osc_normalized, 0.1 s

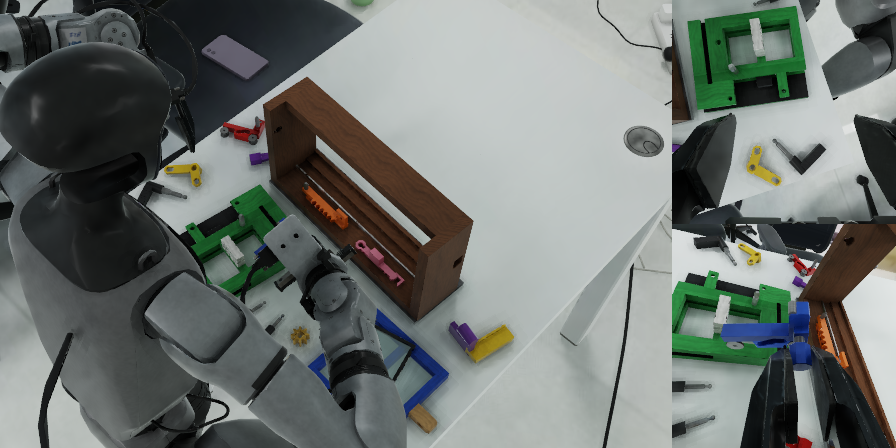R 218 -37 123, 35 82 -45, 91 -19 36, 13. L 175 183 148, -18 -55 -82, -95 33 -1, 79. Camera -168 -475 1054, 40 38 -84, 69 -72 0

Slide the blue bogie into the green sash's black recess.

[-0.010, 0.029, 0.024, -0.031, -0.072, 0.076, 1.00, 0.000, 0.000, 0.000, 0.000, 0.000, 0.000, -0.99]
